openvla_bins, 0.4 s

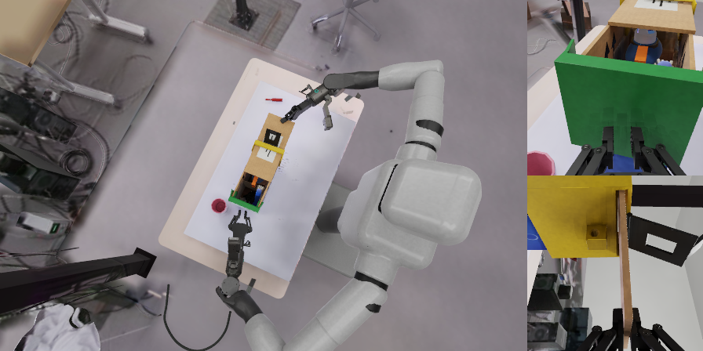R 74 -209 1084, -81 58 -10, 0 -17 -99, 5. L -80 143 1064, 12 -93 35, 99 13 -2, 16. Camera 1240, 0 -19 -98

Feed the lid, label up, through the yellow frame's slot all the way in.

112 165 122 128 128 128 0 128 128 128 128 128 128 57
